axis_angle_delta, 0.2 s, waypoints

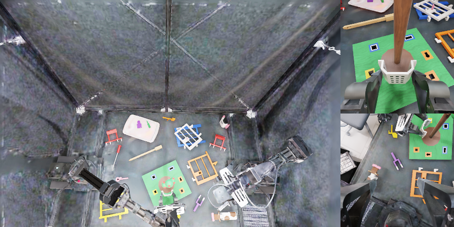R -122 -240 335, -19 34 -92, 89 46 -1, 65. L -115 -17 84, 75 9 -66, 11 -99 -1, 51. Camera -197 -1 1249, 44 -2 -90, 2 -100 3

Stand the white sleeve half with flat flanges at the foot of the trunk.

right position: 0.0 0.0 0.0; rotation: -0.73 -0.30 -0.62 0.2
left position: 1.4 0.2 -0.3; rotation: 0.14 -0.94 0.32 1.5; gripper: 1.1
